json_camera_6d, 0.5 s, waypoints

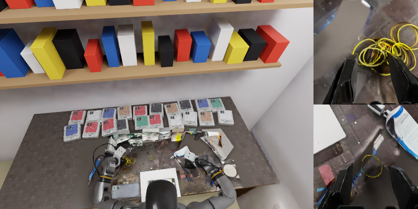R 186 371 1041, -51 37 78, 40 -70 59, 44. L -218 360 1081, 31 19 93, 83 41 -36, 34. Camera 1079, 0 -64 -77
{"right": {"position": [0.186, 0.371, 1.041], "rotation": [-0.765, -0.609, -0.209, 0.396, -0.701, 0.593], "gripper": 0.044}, "left": {"position": [-0.218, 0.360, 1.081], "rotation": [0.453, -0.891, 0.026, 0.834, 0.414, -0.364], "gripper": 0.034}}

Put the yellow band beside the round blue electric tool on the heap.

{"right": {"position": [0.187, 0.370, 1.041], "rotation": [-0.773, -0.592, -0.227, 0.369, -0.711, 0.599], "gripper": 0.043}, "left": {"position": [-0.217, 0.358, 1.080], "rotation": [0.455, -0.890, 0.022, 0.834, 0.417, -0.362], "gripper": 0.048}}
